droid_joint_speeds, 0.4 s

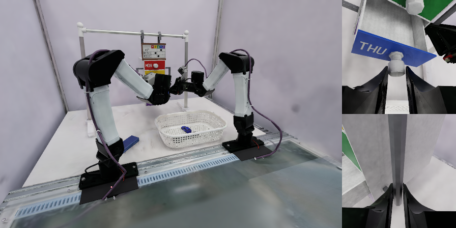R joints 18 103 49 56 -28 1, 448 -78 183, 70 71 2, 72 -70 -1, 12. L joints -58 87 43 30 -51 -41, 319 20 181, 98 -10 -16, -1 -87 49, 24. Camera -499 243 456, 86 -30 -40, -33 -94 0

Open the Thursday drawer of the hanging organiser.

[0.01, 0.00, 0.00, 0.00, 0.01, 0.00, 1.00, -0.37, -0.21, -0.12, -0.27, -0.35, -0.21, 1.00]
